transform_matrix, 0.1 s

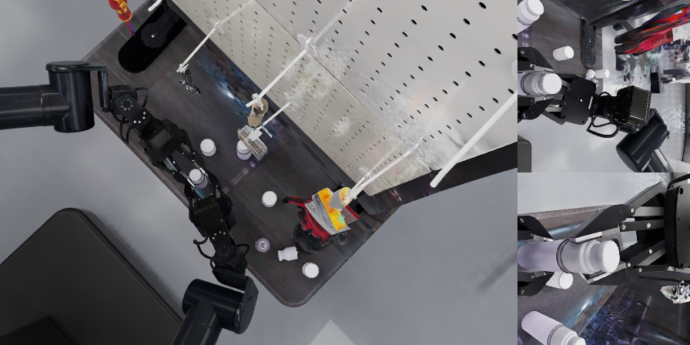R 494 -19 84, 31 83 -47, 94 -35 1, 32. L 495 -11 163, 2 -86 -50, -100 -2 -1, 27. Camera 485 -192 1401, 9 8 -99, 73 -69 1
right matrix: 0.158 0.937 0.313 0.494 0.442 -0.350 0.826 -0.019 0.883 0.008 -0.470 0.084; gripper: 0.032
left matrix: 0.003 -1.000 0.019 0.495 -0.504 -0.018 -0.863 -0.011 0.864 -0.007 -0.504 0.163; gripper: 0.027

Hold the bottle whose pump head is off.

right matrix: 0.228 0.874 0.429 0.490 0.408 -0.486 0.773 -0.018 0.884 -0.001 -0.468 0.084; gripper: 0.000
left matrix: 0.083 -0.986 0.143 0.492 -0.492 -0.165 -0.855 -0.011 0.867 0.000 -0.499 0.163; gripper: 0.000
